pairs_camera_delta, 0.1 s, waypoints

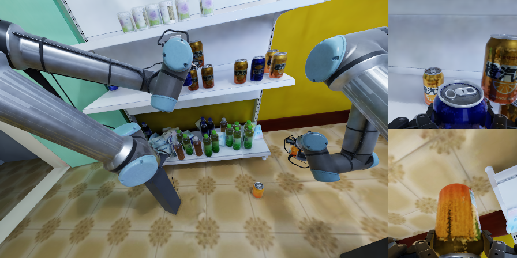R 624 91 774, 49 13 86, -83 -21 51, 67. L -51 -284 617, -3 -31 95, 98 -19 -3, 67. Camera 997, -17 -77 -61

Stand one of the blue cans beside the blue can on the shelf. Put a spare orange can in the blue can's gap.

R: position x=-29 y=-22 z=-13 rotation rx=+0.2 ry=+0.0 rz=+0.0 grip=-40 | L: position x=-31 y=+0 z=+12 rotation rx=+0.1 ry=-0.9 rz=-0.7 grip=-41
